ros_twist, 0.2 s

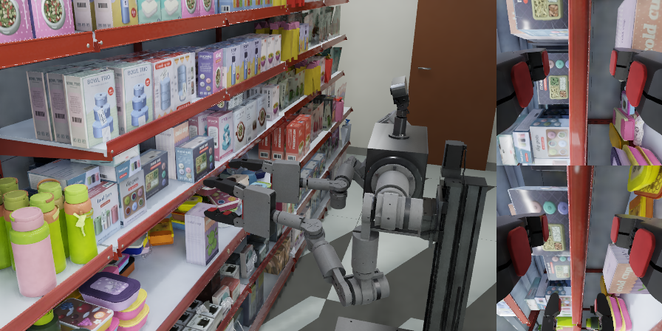R 735 -188 -11, 99 12 0, 0 1 -100, 106. L 752 35 -10, 96 -27 0, 2 4 -100, 106. Base. Camera 62 1697 774, 29 -89 -34, -95 -30 0

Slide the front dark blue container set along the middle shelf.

right_twist: {linear: {x: 0.008, y: -0.020, z: 0.059}, angular: {x: 0.00, y: 0.00, z: 0.00}}
right_gripper: {position: 0.106}
left_twist: {linear: {x: 0.008, y: -0.014, z: 0.060}, angular: {x: 0.00, y: 0.00, z: 0.00}}
left_gripper: {position: 0.106}
cmd_vel: {linear: {x: 0.000, y: 0.000}, angular: {z: 0.00}}
